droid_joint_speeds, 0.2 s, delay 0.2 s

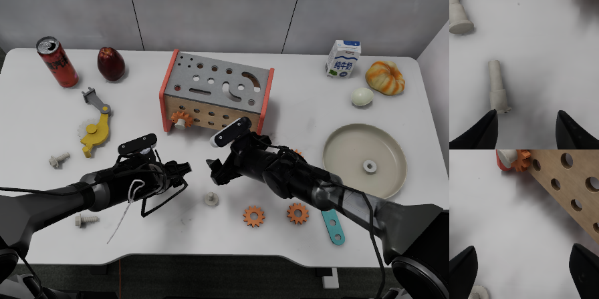R joints 44 100 -54 0 8 0, 319 -15 125, 49 46 -74, 67 -74 -2, 71. L joints -43 95 -48 24 31 -84, 271 118 76, 33 -6 -94, 36 -91 18, 44. Camera -2 -5 851, 41 -1 -91, 3 -100 3

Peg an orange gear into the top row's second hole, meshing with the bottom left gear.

[-0.01, -0.11, 0.43, -0.21, -0.28, 0.04, 0.29, -0.09, -0.03, 0.07, 0.15, 0.07, -0.37, 0.56]
